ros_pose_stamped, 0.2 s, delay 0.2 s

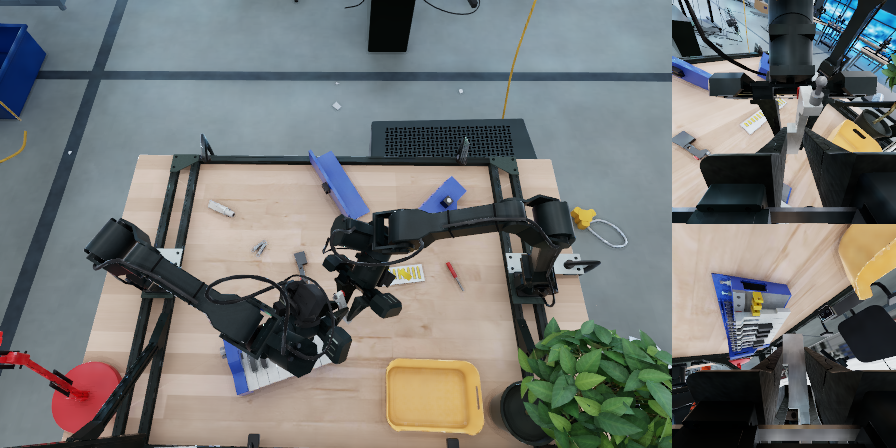R -105 -7 162, -67 40 -63, -69 -65 32, 23. L -105 4 196, 45 -72 -52, -68 -66 32, 17. Camera -293 -2 1013, 42 2 -91, 1 -100 -2
right_pose: {position: {x: -0.1051, y: -0.0075, z: 0.1617}, orientation: {x: -0.801, y: 0.415, z: 0.431, w: 0.026}}
right_gripper: {position: 0.0225}
left_pose: {position: {x: -0.1045, y: 0.0043, z: 0.1959}, orientation: {x: 0.830, y: -0.269, z: 0.373, w: 0.315}}
left_gripper: {position: 0.0169}

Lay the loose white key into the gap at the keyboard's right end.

right_pose: {position: {x: -0.1051, y: -0.0075, z: 0.1626}, orientation: {x: -0.801, y: 0.414, z: 0.431, w: 0.027}}
right_gripper: {position: 0.0358}
left_gripper: {position: 0.0055}
